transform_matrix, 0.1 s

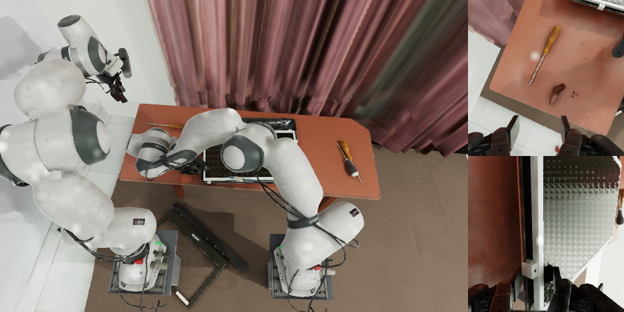R 332 83 47, -2 -78 -62, 4 -62 78, 41. L 548 415 289, 5 -11 -99, -95 -32 -1, 54. Camera -180 -41 1171, 47 0 -88, 3 -100 2
right matrix: 0.999 0.039 -0.023 0.332 0.007 -0.621 -0.784 0.083 -0.045 0.783 -0.621 0.047; gripper: 0.041
left matrix: 0.319 -0.947 0.046 0.548 -0.940 -0.323 -0.111 0.415 0.120 -0.008 -0.993 0.289; gripper: 0.054

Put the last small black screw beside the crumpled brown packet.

right matrix: 1.000 0.016 0.018 0.341 0.024 -0.551 -0.834 0.090 -0.004 0.834 -0.551 0.052; gripper: 0.003
left matrix: 0.330 -0.943 0.032 0.548 -0.938 -0.332 -0.097 0.415 0.102 0.002 -0.995 0.288
